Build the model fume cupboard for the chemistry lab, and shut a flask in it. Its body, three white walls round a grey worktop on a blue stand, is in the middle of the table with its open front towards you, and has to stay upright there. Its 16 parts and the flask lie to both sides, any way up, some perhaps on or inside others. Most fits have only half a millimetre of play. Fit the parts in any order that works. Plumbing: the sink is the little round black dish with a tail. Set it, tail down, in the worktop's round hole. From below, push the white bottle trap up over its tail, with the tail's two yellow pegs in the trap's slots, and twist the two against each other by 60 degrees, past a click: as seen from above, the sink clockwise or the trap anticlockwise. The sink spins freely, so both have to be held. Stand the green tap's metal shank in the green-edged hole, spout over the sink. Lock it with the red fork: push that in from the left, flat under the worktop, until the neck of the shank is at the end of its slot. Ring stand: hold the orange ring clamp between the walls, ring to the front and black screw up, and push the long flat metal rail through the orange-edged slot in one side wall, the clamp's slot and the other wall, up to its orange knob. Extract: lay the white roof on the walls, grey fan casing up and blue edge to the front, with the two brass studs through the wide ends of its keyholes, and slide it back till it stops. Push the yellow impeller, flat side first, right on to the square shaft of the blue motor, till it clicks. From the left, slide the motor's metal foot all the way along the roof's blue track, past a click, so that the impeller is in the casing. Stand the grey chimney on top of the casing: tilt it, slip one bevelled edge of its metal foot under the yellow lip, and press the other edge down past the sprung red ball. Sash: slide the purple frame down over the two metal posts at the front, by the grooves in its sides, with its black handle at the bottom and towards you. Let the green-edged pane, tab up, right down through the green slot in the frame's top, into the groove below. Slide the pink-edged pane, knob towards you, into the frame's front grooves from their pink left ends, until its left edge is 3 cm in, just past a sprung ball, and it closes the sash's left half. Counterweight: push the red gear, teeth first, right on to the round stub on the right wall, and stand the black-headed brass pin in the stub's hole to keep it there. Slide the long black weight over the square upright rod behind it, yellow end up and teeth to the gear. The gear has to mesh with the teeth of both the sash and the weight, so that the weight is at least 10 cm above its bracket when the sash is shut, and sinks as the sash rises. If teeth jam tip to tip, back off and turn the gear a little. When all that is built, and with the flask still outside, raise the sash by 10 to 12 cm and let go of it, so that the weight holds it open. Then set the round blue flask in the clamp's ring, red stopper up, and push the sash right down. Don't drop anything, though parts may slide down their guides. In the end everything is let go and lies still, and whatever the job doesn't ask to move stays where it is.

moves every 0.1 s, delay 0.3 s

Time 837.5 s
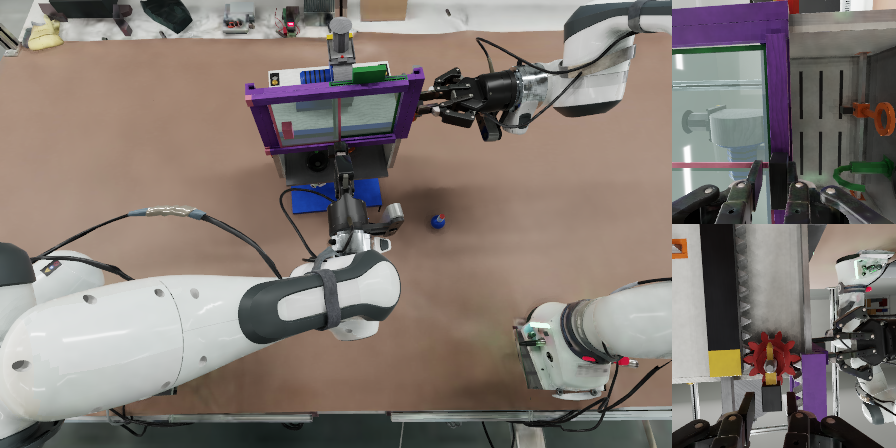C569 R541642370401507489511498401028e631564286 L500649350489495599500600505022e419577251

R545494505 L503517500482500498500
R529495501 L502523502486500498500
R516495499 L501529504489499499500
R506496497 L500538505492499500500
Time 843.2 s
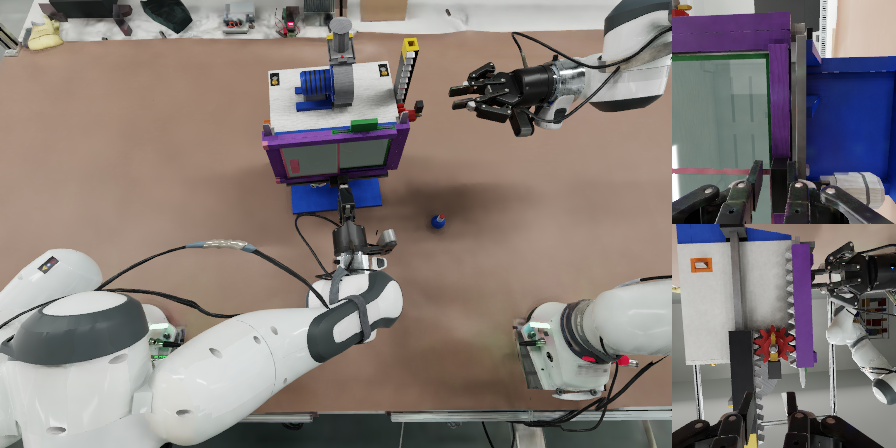C569 R558641372401506489511498401028e635564285 L502680349489495599500600505021e436596242

L495431499505501502500
L494439499506501503500
L494446499506501503500
L493450499506501503500
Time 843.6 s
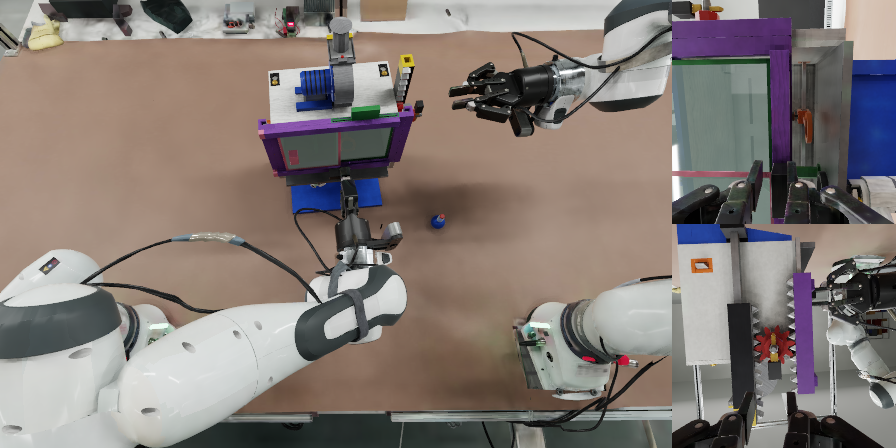C569 R558641372401507489511498401028e635564285 L504671349489497599501600504021e432591243

L493452499506501504500
L493454500507501504500
L493456500507501504500
L493458500507501503500
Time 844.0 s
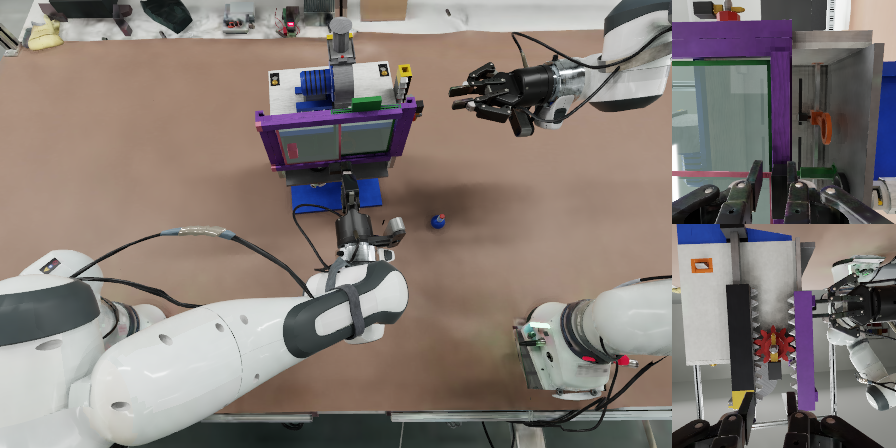C569 R558641372401507489511498401028e635564285 L504666349489497599502600503021e429587245

L493459500506501503500
L493459500506501503500
L493464500505500502500
L493474500
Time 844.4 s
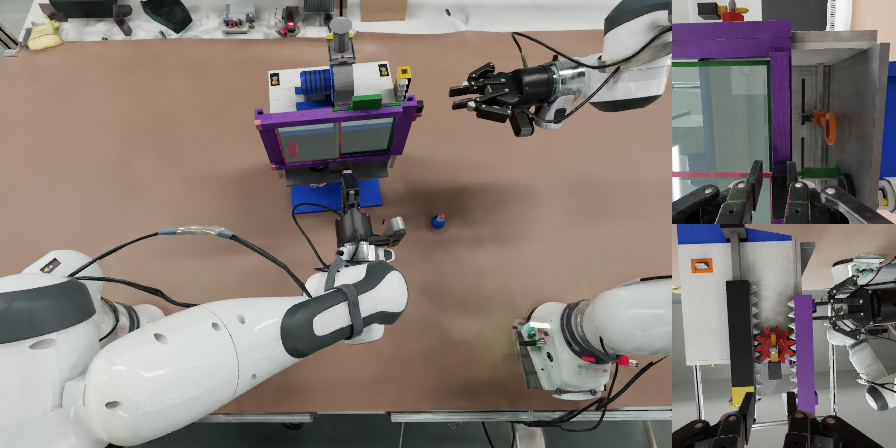C569 R558641372401507489511498401028e635564285 L504664349489496599501600504021e428586245

L494486500
L495496501
L496501501
L498503501
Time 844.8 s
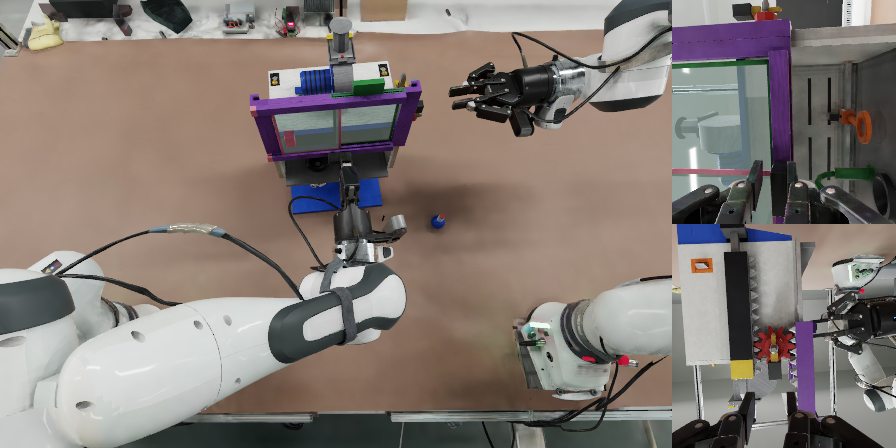C569 R558641372401507489511498401028e635564285 L503654348490491599499600509021e425583245

L500503501
L501503500
L502503500
L502503500
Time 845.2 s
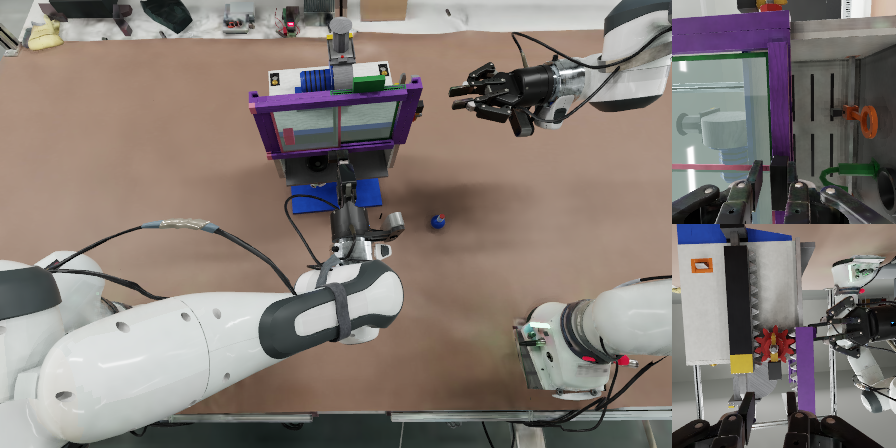C569 R558641372401507489511498401028e635564285 L502654349490492599499600508021e423581247

L502503500
L502503500
L502503500
L502503500
L500503500497500499500
L497503500493500498500
L496503498491500498506
L495503496489500498506
L496503490489500498506
L496504485489500498500
L497505482490501499500
L497505482492501500500
